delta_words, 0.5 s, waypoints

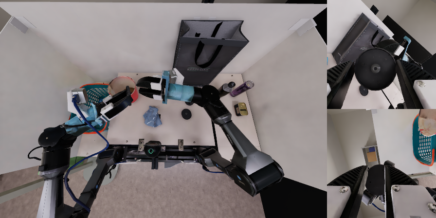R -86 312 177, -99 2 17, -1 99 -16, 29. L -136 310 140, 80 3 60, 46 -67 -58, 72. Camera 690, 0 96 28, 100 0 0

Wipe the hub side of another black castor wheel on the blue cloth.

R right 5 down 64 away 13 tipaway 10 ccw 2 tipright 7 close 2 L right 19 down 72 near 7 tipaway 1 cw 7 tipleft 16 close 17
